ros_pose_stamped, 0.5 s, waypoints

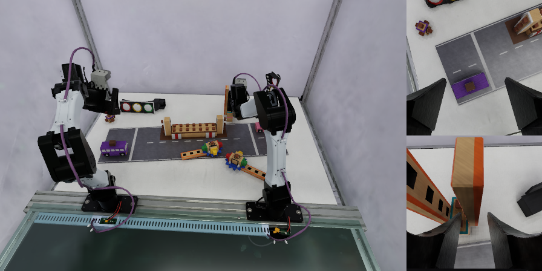R 531 -181 99, 94 -2 -35, -2 -100 -1, 38. L 289 348 238, 76 -20 -62, -26 -97 0, 87. Camera -459 -83 819, 72 5 -69, 6 -100 -1
right_pose: {position: {x: 0.5308, y: -0.1814, z: 0.0989}, orientation: {x: 0.821, y: -0.013, z: 0.571, w: 0.003}}
right_gripper: {position: 0.0385}
left_pose: {position: {x: 0.2892, y: 0.3481, z: 0.2379}, orientation: {x: 0.893, y: -0.118, z: 0.432, w: 0.054}}
left_gripper: {position: 0.0873}

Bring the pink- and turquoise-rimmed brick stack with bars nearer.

right_pose: {position: {x: 0.5306, y: -0.1805, z: 0.0985}, orientation: {x: 0.822, y: -0.010, z: 0.570, w: 0.004}}
right_gripper: {position: 0.0000}
left_pose: {position: {x: 0.2893, y: 0.3483, z: 0.2380}, orientation: {x: 0.892, y: -0.118, z: 0.432, w: 0.054}}
left_gripper: {position: 0.0871}
